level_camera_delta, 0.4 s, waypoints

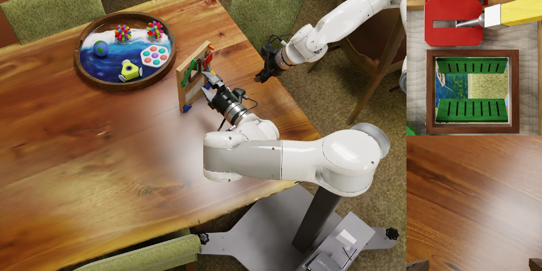R 214 1102 928, -38 87 32, 63 -1 78, 57. L -2 1033 834, -61 2 79, 0 100 -2, 81. Camera 1204, 0 86 51, 100 0 0

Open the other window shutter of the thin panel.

R500500500500500500501 L504501494500501500501
